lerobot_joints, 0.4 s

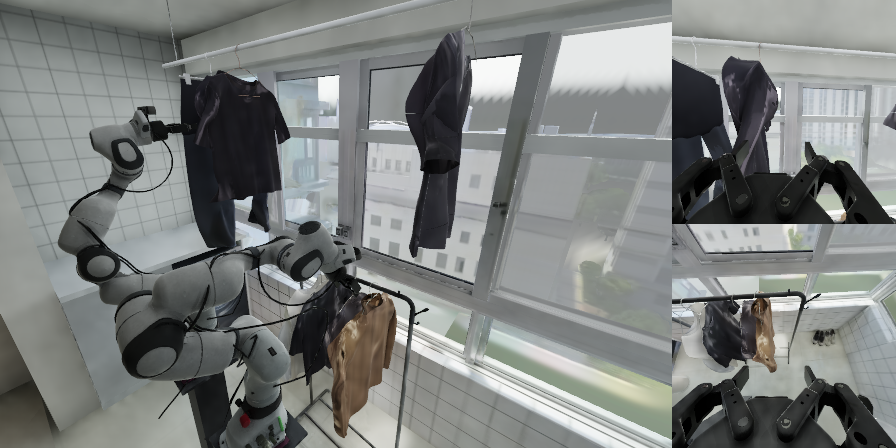R joints -5 -64 -6 -161 -2 127 -9, 353 -288 1501, 51 -3 -86, -1 -100 2, 88. L joints -8 -70 22 -108 -6 136 24, 180 452 2070, 99 -3 14, -3 -100 0, 88. Camera -332 -856 2101, 69 63 -35, 68 -73 1
{"right_j1.pos": -5.1, "right_j2.pos": -64.2, "right_j3.pos": -6.0, "right_j4.pos": -160.9, "right_j5.pos": -2.4, "right_j6.pos": 127.0, "right_j7.pos": -8.5, "right_grip.pos": 100, "left_j1.pos": -8.1, "left_j2.pos": -69.9, "left_j3.pos": 22.5, "left_j4.pos": -107.8, "left_j5.pos": -5.7, "left_j6.pos": 135.9, "left_j7.pos": 23.8, "left_grip.pos": 100}

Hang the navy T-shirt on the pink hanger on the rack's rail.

{"right_j1.pos": -5.1, "right_j2.pos": -64.2, "right_j3.pos": -6.0, "right_j4.pos": -160.9, "right_j5.pos": -2.4, "right_j6.pos": 127.0, "right_j7.pos": -8.5, "right_grip.pos": 100, "left_j1.pos": -13.0, "left_j2.pos": -58.7, "left_j3.pos": 26.5, "left_j4.pos": -91.7, "left_j5.pos": -5.3, "left_j6.pos": 137.0, "left_j7.pos": 25.6, "left_grip.pos": 100}
